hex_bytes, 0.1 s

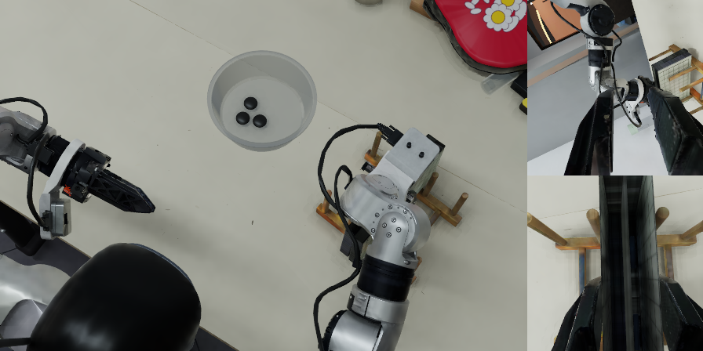R 188 982 394, 37 82 43, 76 0 -65, 34. L -144 856 322, 86 26 -43, -5 89 45, 24. Camera 1076, 0 92 39, 100 0 0

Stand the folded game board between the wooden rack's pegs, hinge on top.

800800800800800800604800800800800800800B8A
